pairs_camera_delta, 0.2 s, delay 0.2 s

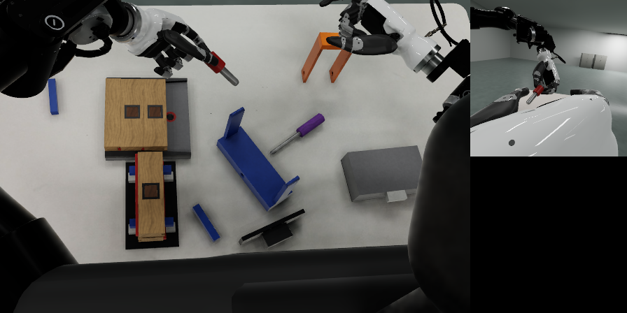R 142 -207 738, -95 2 -32, -11 -96 27, 55, tips -36 107 225, -28 178 203, -40 120 159, -60 125 150, -80 130 142. L -33 -152 756, 90 26 35, -21 -46 86, 21, tips 36 125 222, 32 164 207, 41 123 159, 61 128 151, 82 134 144. Camera 879, 14 -40 -91

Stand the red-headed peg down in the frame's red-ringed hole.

R: position x=+0 y=+0 z=+0 grip=+6 thumb thumb_x=+0 thumb_y=+1 thumb_z=+0 index index_x=+0 index_y=+0 index_z=+0 middle middle_x=+0 middle_y=+0 middle_z=+0 little little_x=+0 little_y=+0 little_z=+0 | L: position x=-9 y=+7 z=+19 rotation rx=+0.6 ry=-4.1 rz=+1.9 grip=-21 thumb thumb_x=+0 thumb_y=+0 thumb_z=+0
